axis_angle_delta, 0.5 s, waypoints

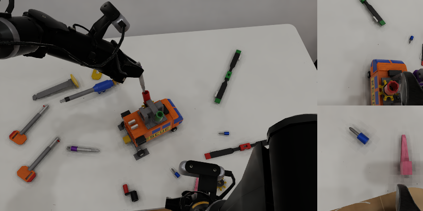R 153 -82 56, 41 -10 -91, -27 -96 -2, 28. L 411 31 226, 9 -72 -68, -90 -36 26, 12. Camera 19 24 718, 51 -6 -86, -11 -99 0

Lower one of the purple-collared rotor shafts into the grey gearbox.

right rotation: 0.94 -0.23 -0.24 0.1; gripper: 2.6
left position: 0.7 -0.1 -0.3; rotation: 0.00 -0.57 0.82 1.9; gripper: 0.0
